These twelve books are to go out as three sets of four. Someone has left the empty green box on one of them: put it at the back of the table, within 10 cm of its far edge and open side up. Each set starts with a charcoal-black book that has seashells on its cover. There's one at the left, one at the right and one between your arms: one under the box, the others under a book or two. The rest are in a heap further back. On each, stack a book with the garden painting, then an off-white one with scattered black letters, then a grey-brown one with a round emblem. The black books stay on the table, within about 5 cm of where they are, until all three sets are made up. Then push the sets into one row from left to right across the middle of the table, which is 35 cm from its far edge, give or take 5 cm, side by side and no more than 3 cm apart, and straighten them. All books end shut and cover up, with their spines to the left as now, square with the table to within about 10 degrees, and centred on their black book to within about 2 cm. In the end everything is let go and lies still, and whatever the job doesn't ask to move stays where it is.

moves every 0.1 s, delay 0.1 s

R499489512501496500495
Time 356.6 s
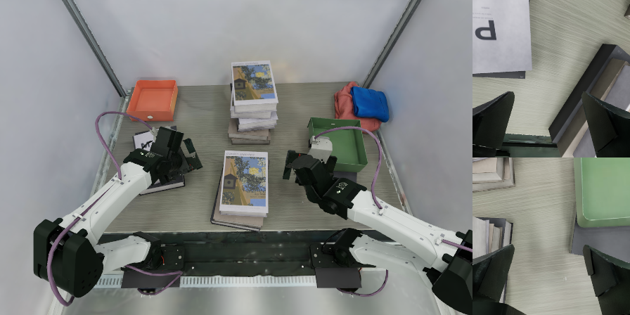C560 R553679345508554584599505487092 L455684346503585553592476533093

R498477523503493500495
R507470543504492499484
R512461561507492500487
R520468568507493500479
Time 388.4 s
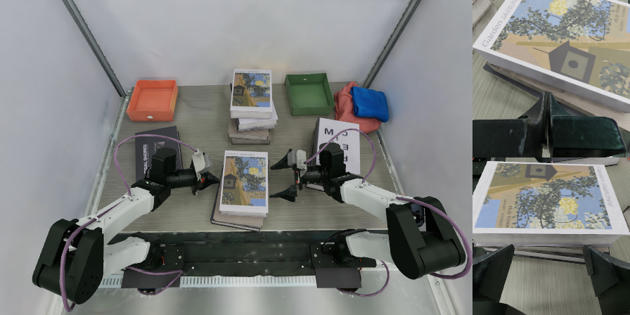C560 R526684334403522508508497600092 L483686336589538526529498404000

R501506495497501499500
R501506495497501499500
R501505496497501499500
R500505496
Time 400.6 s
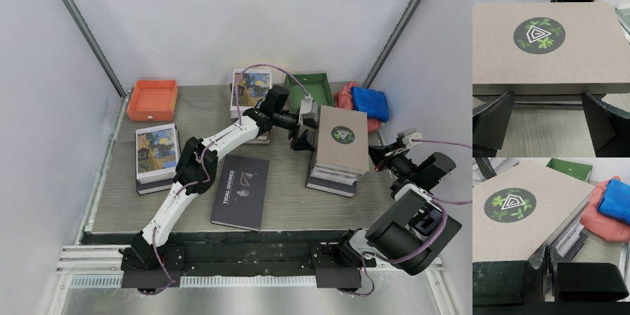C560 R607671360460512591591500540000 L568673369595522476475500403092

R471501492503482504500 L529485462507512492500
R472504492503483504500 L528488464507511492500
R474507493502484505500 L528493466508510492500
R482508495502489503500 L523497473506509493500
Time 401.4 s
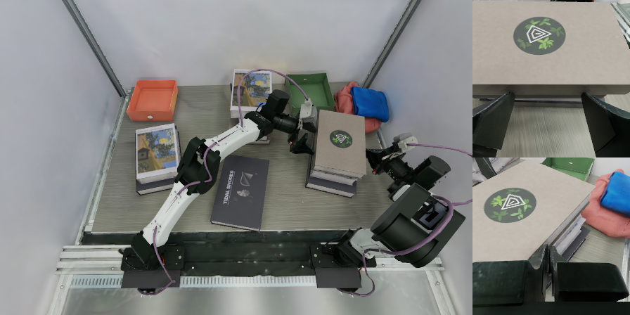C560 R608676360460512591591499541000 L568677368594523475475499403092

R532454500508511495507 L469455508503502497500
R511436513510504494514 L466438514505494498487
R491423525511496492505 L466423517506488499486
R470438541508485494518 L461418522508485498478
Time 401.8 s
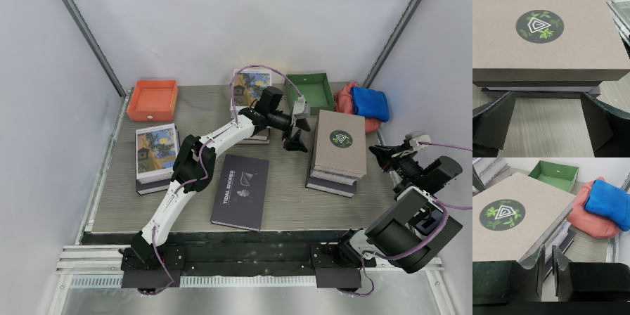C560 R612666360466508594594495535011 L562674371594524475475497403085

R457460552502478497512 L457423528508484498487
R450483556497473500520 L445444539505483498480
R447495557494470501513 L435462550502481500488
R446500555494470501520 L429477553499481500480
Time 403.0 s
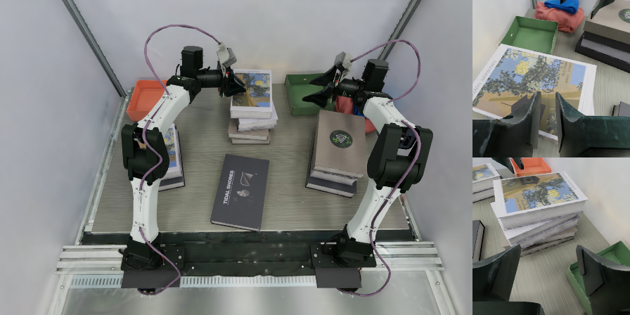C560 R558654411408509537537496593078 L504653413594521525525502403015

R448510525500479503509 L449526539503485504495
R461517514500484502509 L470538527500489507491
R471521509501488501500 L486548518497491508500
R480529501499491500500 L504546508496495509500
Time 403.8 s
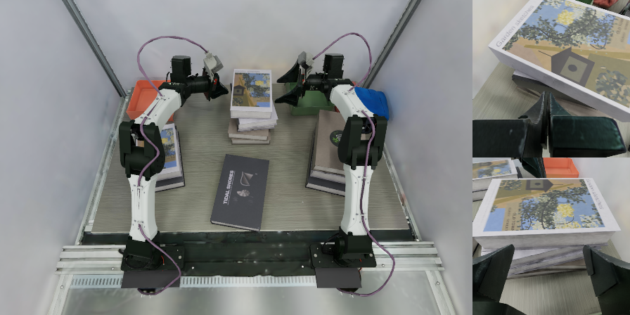C560 R536665420401508514514497599092 L492668423587531539540501408000

R498511498 L502510503501498504500
R500508500499499501500 L494508505500498502500
R501507501497500500500 L488507505
R501507501497500500500 L489506505
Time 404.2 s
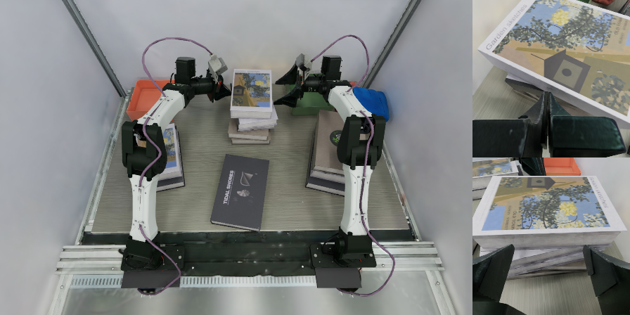C560 R535667420401508513513497599092 L494669422587532539540502408000

R501507500497500500500 L492506504
R501507501 L494506503
R501506501 L496506502
R501506501 L498506502
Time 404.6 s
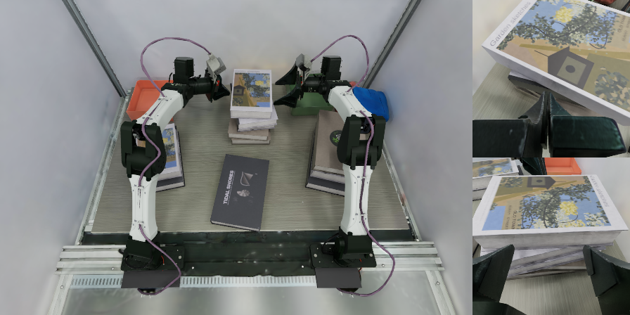C560 R535667420401508513513498599092 L493669423586532539541502409000

R501506501 L498506502
R501506501 L498506502
R501506501 L498506502
R501506501 L498506502
R501506501 L498505502
R501506501 L498504502
R501505501 L498500501
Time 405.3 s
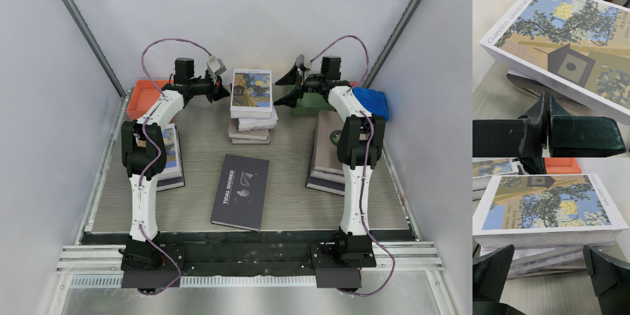C560 R535668420401508513513499599092 L493671423586533539540502409000

R501502501 L498497502
R500498501 L498496502
R500495501 L498496502
R500494501 L498496502
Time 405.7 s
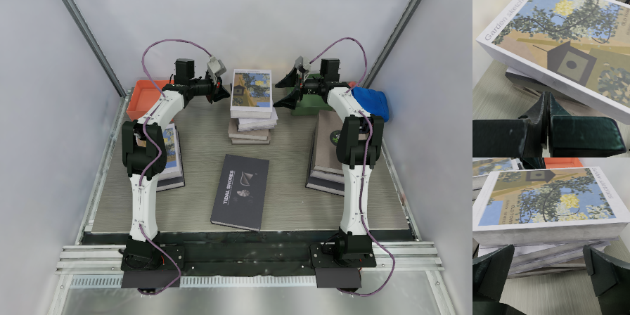C560 R535670420401509513513502599092 L493672422586534538540502409000

R500495501 L498496502
R500495501 L498496502
R500495501 L499496501
R500496500 L500496501
R500496500 L501496501
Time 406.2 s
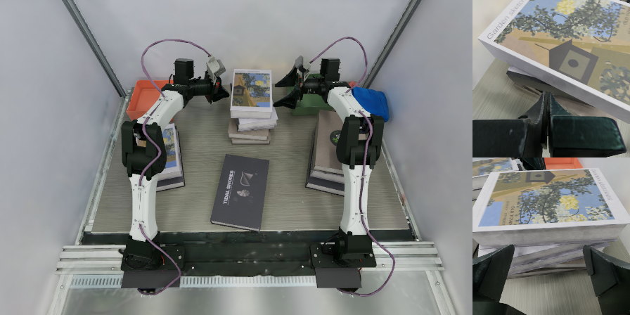C560 R535670420401509513513501599092 L492672423586534539541502409000

R500497500 L501496501
R497499500 L507498499
R494501500 L513500498500500500500
R485501498502498500500 L523498495500502499500
R477501495503496500500 L529496492500503498500
R469501490503494500500 L541493484499508496500
R465500486504492500500 L549489478499512495500
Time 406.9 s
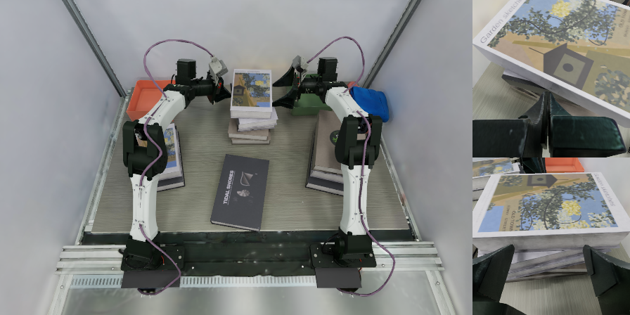C560 R532669419401508511511500599092 L494672422586534538540502408000

R464491483506492501500 L552479474501515492500
R459481479507490502500 L559469469503518490500
R460463473508488503500 L557448463506518489500
R460446467509487503500 L556426458510519488500
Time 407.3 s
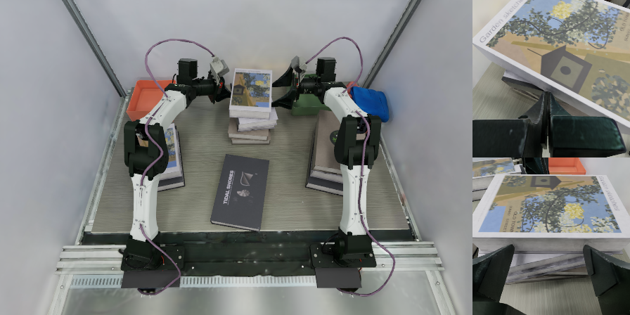C560 R532669419401508511511499599092 L495672422586534538540502408000

R460435460510489502500 L552416449512519487500
R460425454511491502500 L549405439513520487500
R459423438514492502500 L544402420516522487500
R460427426517493501500 L541404408518525488500
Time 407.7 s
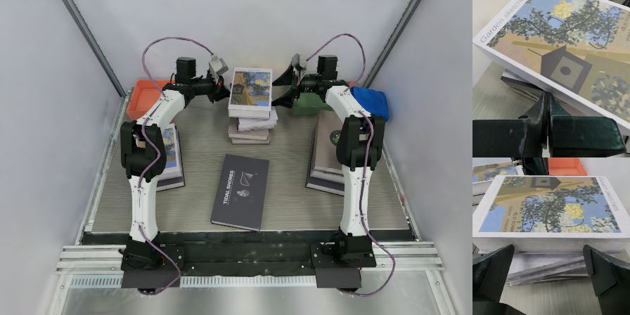C560 R531665417401509511511500599092 L494669420586534539541501409000

R461444415516494501500 L537422397516526488500
R464458412515495500500 L535437394514527489500
R467473410513495500500 L533454392512527489500
R469481411512496500500 L531463392511527490500
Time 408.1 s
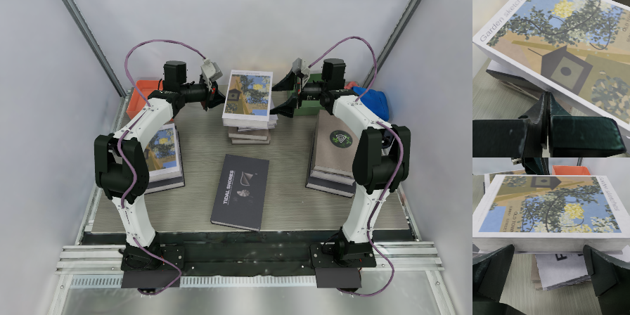C560 R527653394402511515515495599092 L491657399587533537538504408000

R472486412512496501500 L530468393512527489500
R475488414513497502500 L528470394512527488500
R477491418514497502500 L527475397512527488500
R479495421515497503500 L526480400512527487500
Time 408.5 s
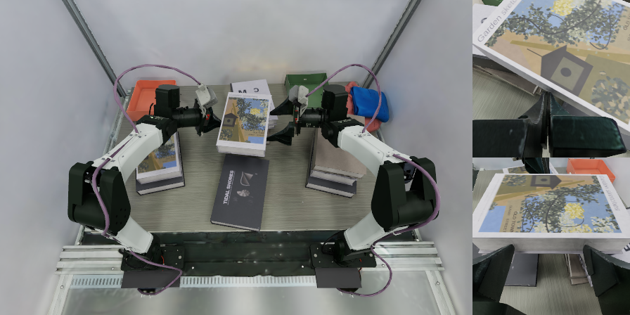C560 R524656368403515518517495598092 L487661374588535533534503406000

R480504428514497503500 L526491406510527488500
R481512433513498504500 L526502410509527488500
R481519444513497503500 L526512420507527489500
R481523452513497503500 L527517428506528489500
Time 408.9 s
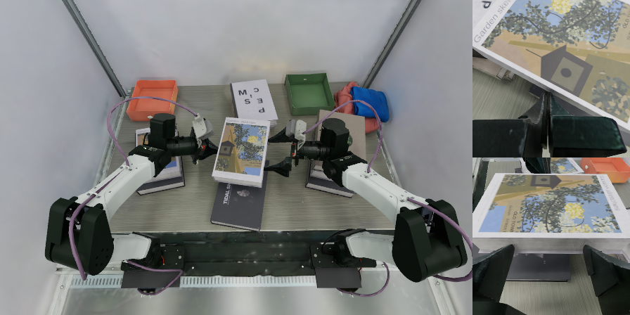C560 R521664346404517520519492598092 L485670353589537528529502404000

R481526467513496502500 L529521443503527489500
R481529479513495501500 L530523454501526489500
R483517490513494502500 L531511465501524489500
R483507497514494502500 L531501471500523489500
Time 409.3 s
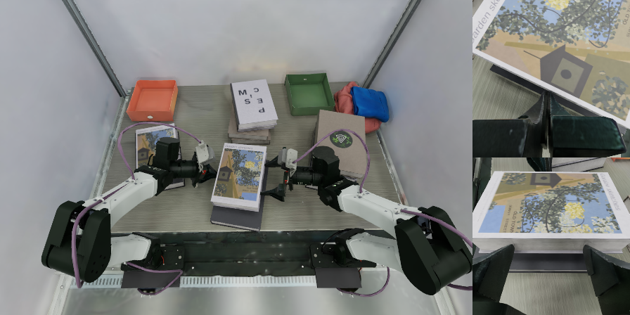C560 R519679335405523520519495598092 L483686342588543521525496403000

R485491500516494505500 L531485476503521487500
R485480502518494507500 L530476479504518486500
R486481503517494508500 L530476482505517485500
R487485502516494508500 L529480484506516486500
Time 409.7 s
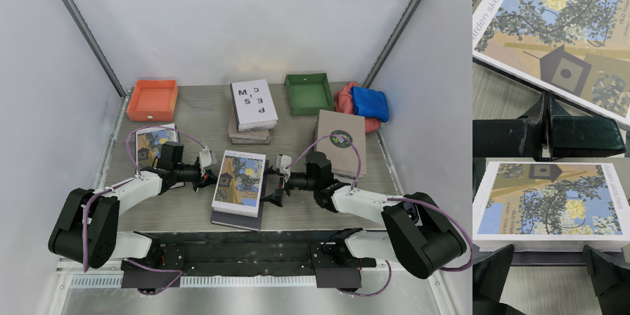C560 R519690333407530519519499598092 L483695340586548516522493403000

R489491501514495506500 L526486486505514487500
R491493499512495505500 L522491487504512489500
R499493494508494506500 L510494490502508492500
R509500489502494505500 L499498494500504495500
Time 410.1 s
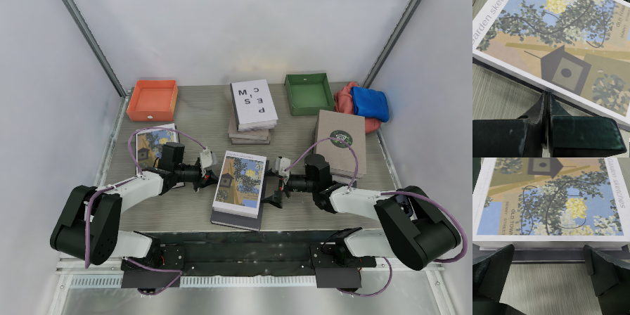C560 R519694333407532520520499598092 L483696340587547516522494403000

R518492484501492507500 L490490505501501494500
R526484478500492508500 L481481516503499493500
R514458482505491508500 L480475528503497493500
R497436484509488507500 L485468535505497494500
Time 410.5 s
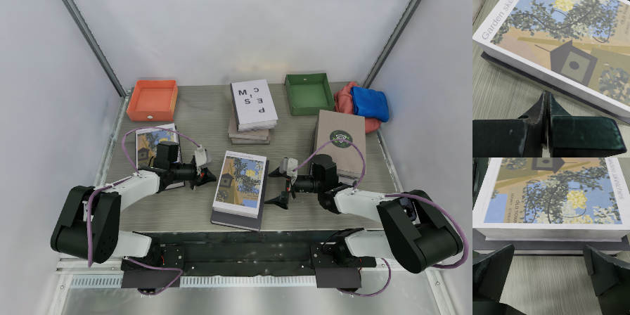C560 R525692332405528518518500598092 L479694344588544519524494403000

R483433502508486505500 L495468539503498493500
R477438521505487502500 L499471539501498494500
R489457545500491501500 L504475543500499494500
R500472560497495500500 L506476545500499494500
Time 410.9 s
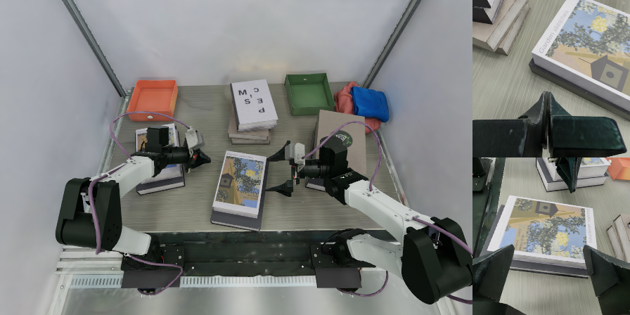C560 R520669337403520511509490599092 L475685359588539527529500404000

R513482569496497501500 L513476546501501493500
R520480574499499502500 L518477545502502493500
R522481572500498503500 L521477546503502493500
R522485569499498504500 L522477546504502493500
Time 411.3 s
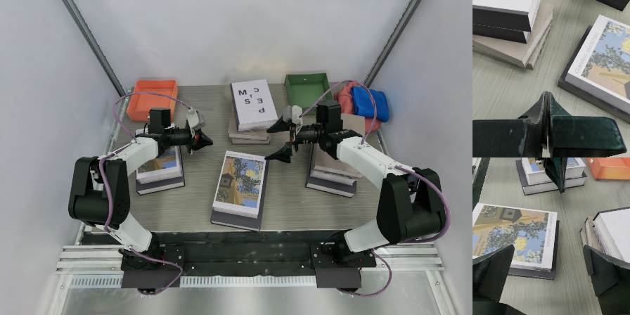C560 R523663362403522511510495599092 L477681374589536529531501405000

R524488569498498505500 L522477546504502493500
R526492568498498506500 L523477546503502493500
R528495568498498507500 L523477547503501493500
R530498567498499507500 L523477548503501492500
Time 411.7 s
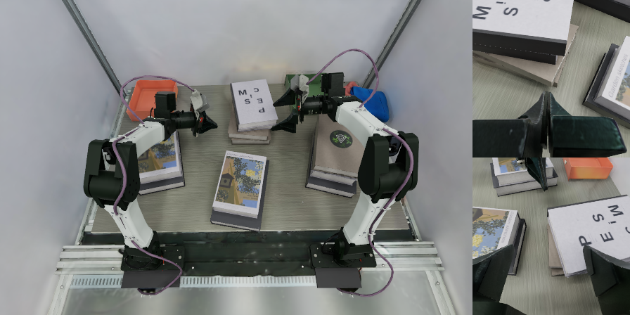C560 R531661389403519513512496599092 L481676391590531531532503405000

R530503562499499507500 L522479547504500493500
R529506558499499507500 L521480547504500493500
R525509545500498507500 L519483542504499494500
R521510535501498506500 L517485537504498495500
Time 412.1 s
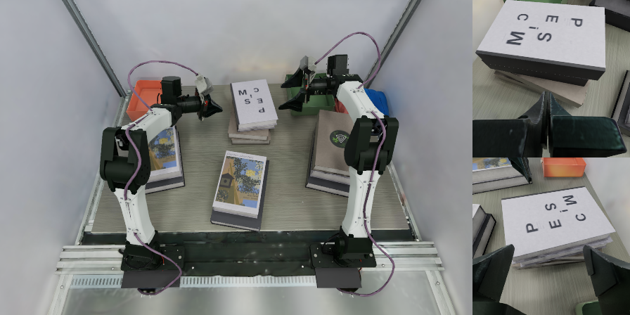C560 R540664414402516515515495599092 L486673407591526533533505406000

R511514518501497505500 L516496525502497499500
R503514509501496504500 L516505518501497503500
R491519498500494503500 L518519508499496506500
R483524493499493503500 L519531501496496507500
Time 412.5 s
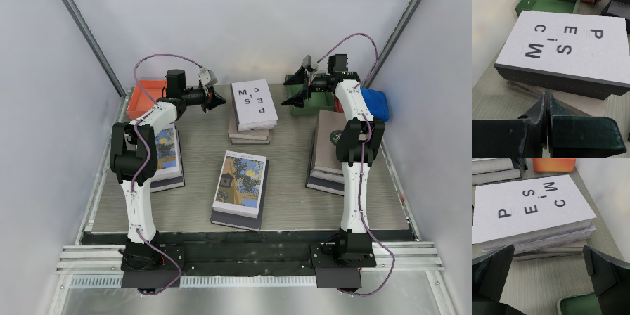C560 R544671422402514515515496599093 L489673415590524535535507406000

R483520490498494503500 L518529496496497507500
R483512490499494503500 L516524495497498505500
R488503492500495503500 L511517495497498504500
R494496495503497503500 L506513496498498503500
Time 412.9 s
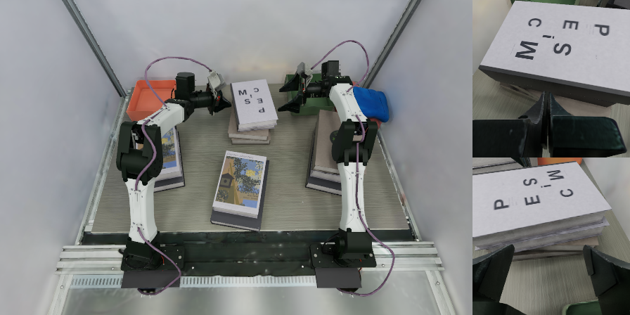C560 R540678421402515512512499599093 L494678415589529536536507407000

R498497497500498503500 L499510498498499501500
R500498498498500502500 L494509498
R500495498 L495509497
R500495498 L498508496
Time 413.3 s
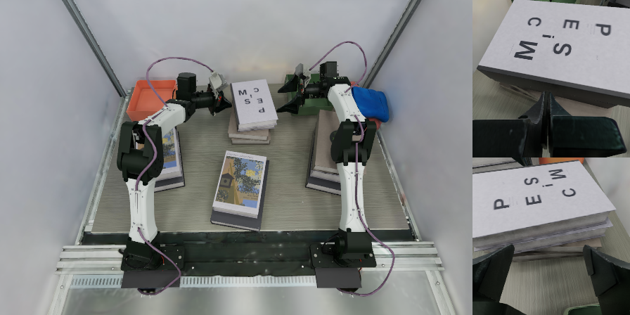C560 R540680421402515511511500599093 L494679415588530537537508407000

R500491498 L499508496
R500486499503499502500 L500508495
R500485499503499501500 L500508495
R500486498503499501500 L500508495
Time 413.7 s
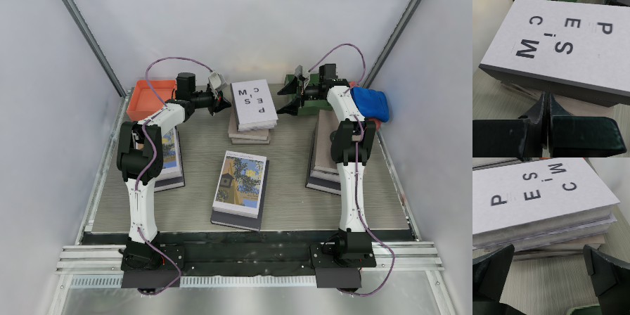C560 R540682421402515511512502599093 L494679415588530537537508407000

R500486498503499501500 L500508495
R499488498503499501500 L501508495
R500488498503499501500 L501507495
R500488499503499501500 L501504497
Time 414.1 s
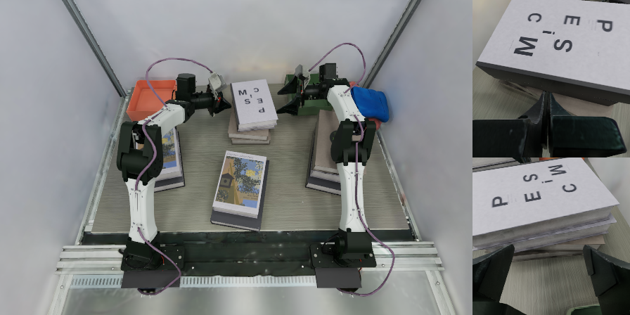C560 R540681421402515511512503599093 L494680415588531537537507407000

R500488498503499501500 L501502498
R500488498503499501500 L501502498
R500488499503499501500 L501502498
R499488499503499501500 L501502498
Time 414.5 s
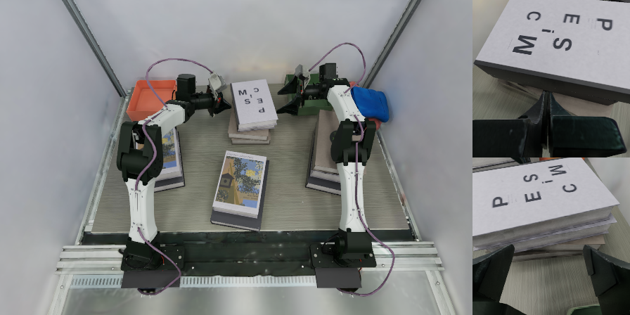C560 R540681421402515511512503599093 L493680415588531537537507407000

R500488499503499501500 L501502498
R500489499503499501500 L501502498
R500489499503499501500 L501502498
R500490499503499501500 L501502499
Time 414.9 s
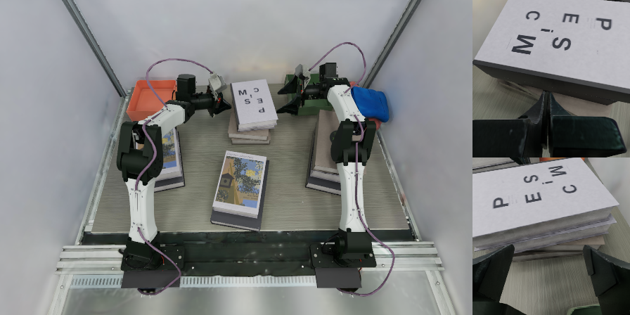C560 R540681421402515511512503599093 L494680414588531536536506407000

R500490499503499501500
R500491499503499501500
R500492499
R499494499
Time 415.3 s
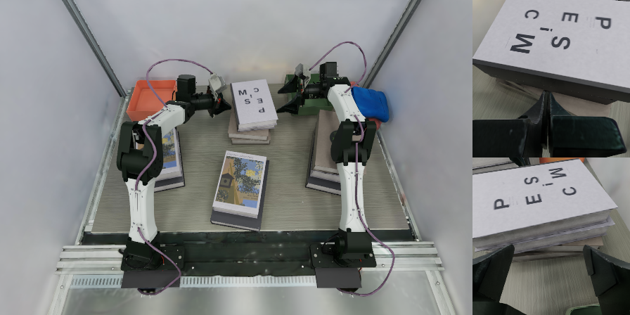C560 R540680421402515511511501599093 L494681414588531536536506407000

R499494499
R499494499
R500494499
R500494499
R500494499
R499494499
R499494499
R499494499
R500494499
R497497500 L505500500499499500500
R494499501502499501500 L511502500498497501500
R486497499504497502500 L515501500
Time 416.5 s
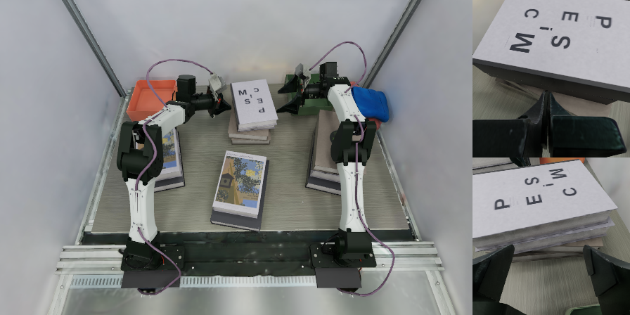C560 R540680421402514511511501599093 L494681414588531536536506407000

R478493496505495502500 L519500500499498501500
R470481491506494502500 L525492502500501499500
R465468487508493502500 L527484504502504497500
R464469482506492503500 L530480504503508495500
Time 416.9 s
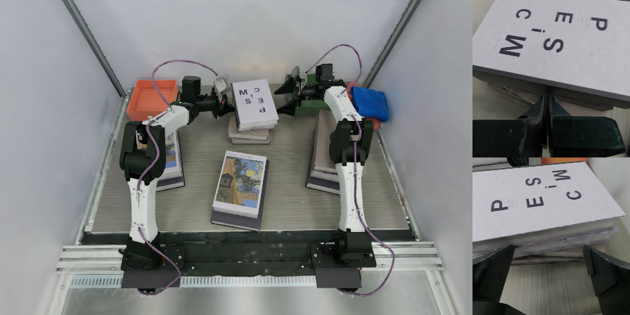C560 R536681421401514509509498600093 L497682414588532536536505407000

R456470478505490503500 L536478498503512494500
R452471474504488504500 L539471490504515493500
R450473471504487505500 L543464484505517491500
R450462468505486506500 L539447475508515490500
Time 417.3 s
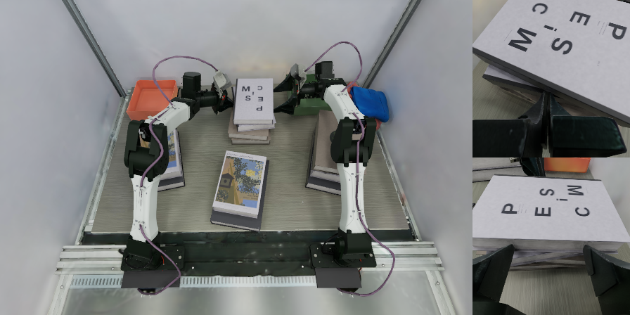C560 R534677419401513508508494600093 L497682419587532537537505407000

R447449464506484507500 L534429471513512489500
R441440460506483506500 L525418464515510489500
R435438456505482505500 L516408457516509489500
R425446452503483503500 L503401451517508488500
